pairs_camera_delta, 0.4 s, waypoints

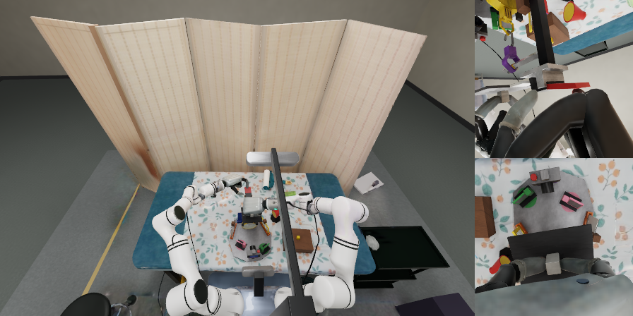R 75 297 1008, 1 68 73, -100 -4 6, 15, tips 2 97 111, -11 115 141, -15 84 77, -31 79 71, -50 84 67. L 40 186 1096, 78 62 5, 54 -71 45, 40, tips 27 93 125, 49 125 141, 39 79 81, 55 75 68, 71 79 61. Camera 1216, -1 -70 -72

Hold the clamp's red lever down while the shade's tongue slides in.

R: rotation rx=+0.0 ry=+0.1 rz=+0.0 grip=-15 thumb thumb_x=+0 thumb_y=+0 thumb_z=+0 index index_x=+0 index_y=+0 index_z=+0 | L: position x=-1 y=+7 z=+9 rotation rx=-0.2 ry=+0.0 rz=+0.1 grip=+6 thumb thumb_x=+0 thumb_y=+0 thumb_z=+0 index index_x=+0 index_y=+0 index_z=+0
